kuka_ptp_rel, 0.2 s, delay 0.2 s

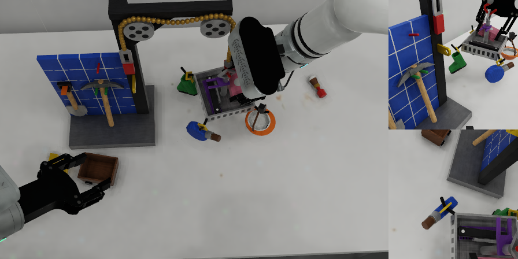R joints 75 93 30 44 105 -47 -258, 467 -37 137, 21 38 -90, 94 19 30, 43. L joints -24 -60 -3 -90 117 32 3, 317 205 141, 53 -61 -59, -76 -65 0, 53. Camera 102 53 794, 39 -2 -92, -6 -100 0

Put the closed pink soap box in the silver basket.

R: PTP_REL {A1 -0.19, A2 0.58, A3 0.08, A4 -0.64, A5 -0.03, A6 0.19, A7 -0.45}
R: GRIP(31.7)
L: GRIP(52.8)
